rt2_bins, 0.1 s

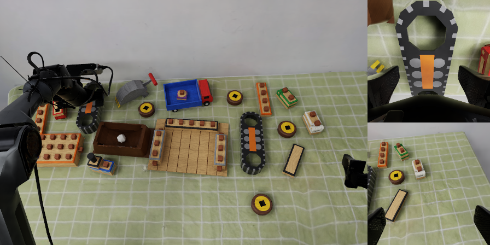R 234 -353 204, 77 -9 -64, -11 -99 0, 100. L 521 345 37, 34 1 -94, -3 100 -1, 89. Camera 13 -3 711, 54 5 -84, 1 -100 -5

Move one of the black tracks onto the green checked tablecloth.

0 128 128 128 128 128 128 0 129 128 126 128 128 128 27
